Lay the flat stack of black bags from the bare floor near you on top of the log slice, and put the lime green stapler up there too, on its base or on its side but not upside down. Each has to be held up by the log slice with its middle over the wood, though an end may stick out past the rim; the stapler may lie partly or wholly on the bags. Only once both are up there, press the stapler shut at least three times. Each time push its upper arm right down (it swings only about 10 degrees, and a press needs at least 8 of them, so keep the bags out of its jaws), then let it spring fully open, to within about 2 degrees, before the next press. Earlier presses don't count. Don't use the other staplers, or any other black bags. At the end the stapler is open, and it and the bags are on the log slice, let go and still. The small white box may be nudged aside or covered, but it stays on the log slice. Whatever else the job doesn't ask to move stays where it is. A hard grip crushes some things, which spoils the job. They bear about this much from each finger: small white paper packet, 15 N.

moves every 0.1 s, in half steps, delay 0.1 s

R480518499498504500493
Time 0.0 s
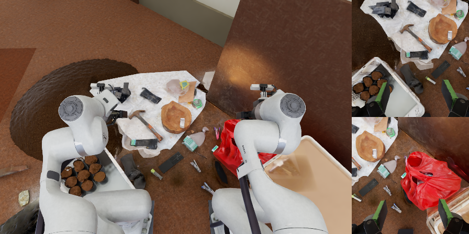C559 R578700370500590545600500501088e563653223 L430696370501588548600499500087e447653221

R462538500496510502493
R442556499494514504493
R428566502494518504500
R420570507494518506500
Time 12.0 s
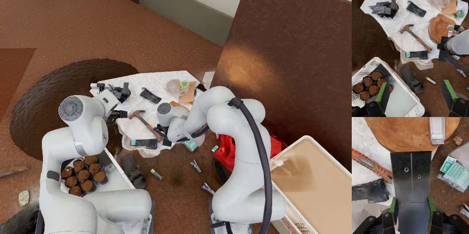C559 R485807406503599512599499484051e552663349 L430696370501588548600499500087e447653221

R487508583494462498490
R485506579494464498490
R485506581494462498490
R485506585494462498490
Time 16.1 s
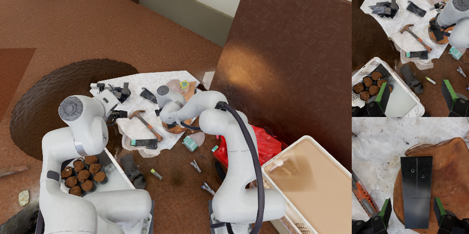C559 R477816446498598517593495537074e548693361 L430696370501588548600499500087e447653221

R516434367486480495500e528380466
R520460389486484495500e520408471
R514474389488486497500
R510482391488486499500
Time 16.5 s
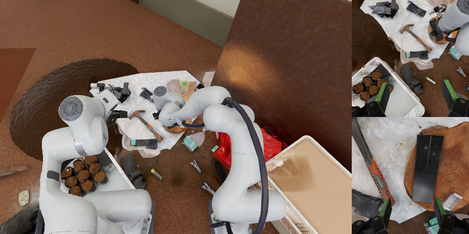C559 R476808433500599514589494545074e550680358 L430696370501588548600499500087e447653221

R505486384488486501500
R508484401490488501500
R506480401492488500500
R504476398492488500500
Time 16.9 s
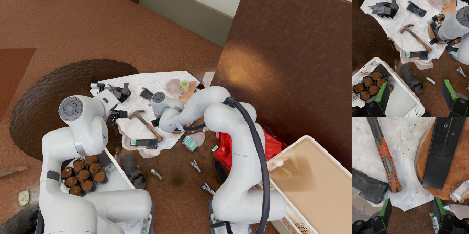C559 R474809421499599511586495552074e550675356 L430696370501588548600499500087e447653221

R502476388492486498500
R507476405494490498500
R509476405496490498500
R509478405496488498500
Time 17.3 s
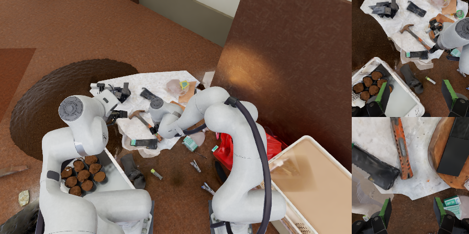C559 R472808408498600508582497557074e550670354 L430696370501588548600499500087e447653221

R506480395498486498500
R507480413498488498500e494448466
R507478411498488498500e490446463
R507478407498486496500
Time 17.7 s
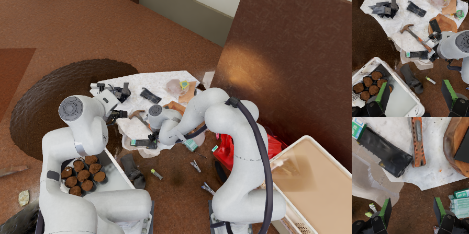C559 R470808396497600506579498562074e549667351 L430696370501588548600499500087e447653221

R506478399498486496500
R509478415498490496500
R509478415500490496500
R509478411500488496500
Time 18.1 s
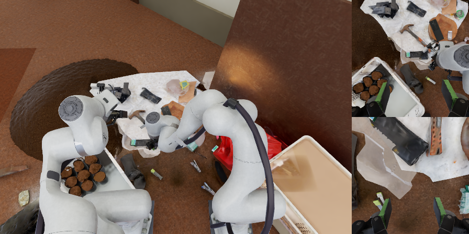C559 R468808383498600504575499567074e547663349 L430696370501588548600499500087e447653221

R506478401498486496500
R509478417500488496500
R509482417500488496500
R507484415500486498500
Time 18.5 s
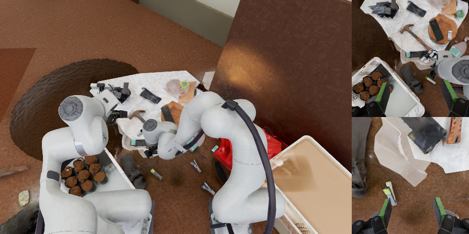C559 R466808371498600502571500571074e544660346 L430696370501588548600499500087e447653221

R504488404500486498500
R507486421500488498500
R510504427500488496500
R508522433500486496500
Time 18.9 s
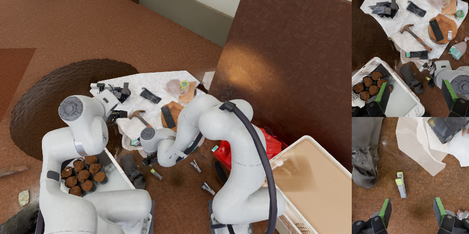C559 R464809359499600500566501575074e542659344 L430696370501588548600499500087e447653221

R508536433500486498500e463504488
R507536444498488498500e465508492
R506544460498492500500
R505546476
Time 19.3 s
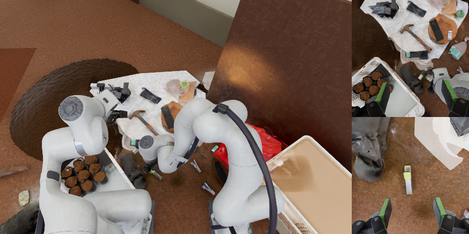C559 R464814351500600501561499579074e537660343 L430696370501588548600499500087e447653221

R505548486
R504546492
R498540494
R494532496
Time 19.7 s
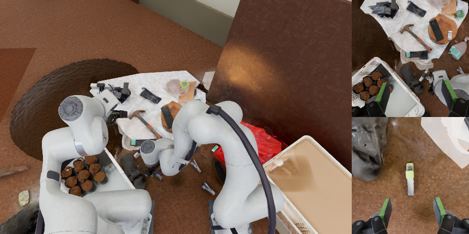C559 R466820348500600500560499580074e533663344 L430696370501588548600499500087e447653221

R492528496
R492524498
R494522498
R494522498498498500500
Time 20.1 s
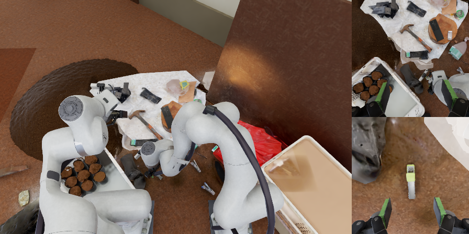C559 R465824348500600500560500580074e532666345 L430696370501588548600499500087e447653221

R496518498
R496514498
R496508500
R496506500
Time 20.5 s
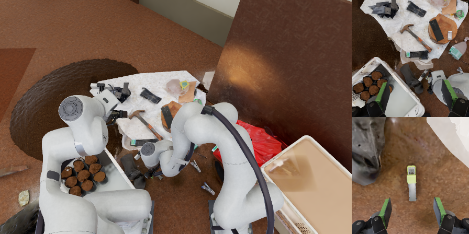C559 R465826348500600500560500580074e531668346 L430696370501588548600499500087e447653221

R496504500
R498504500
hold
hold
hold
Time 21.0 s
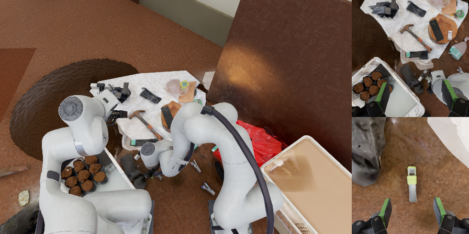C559 R465826348500600500560500580074e531669346 L430696370501588548600499500087e447653221

hold
hold
hold
hold
R500518500500498500468
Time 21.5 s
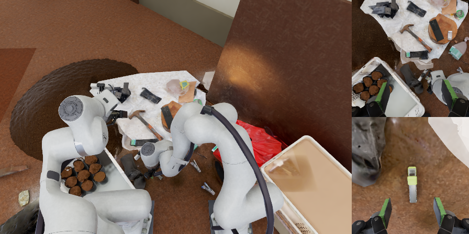C559 R465826348500600499560500580074e530669346 L430696370501588548600499500087e447653221

R502536502500496500468
R500536500500498500469
R498542498500500500485
R494542498
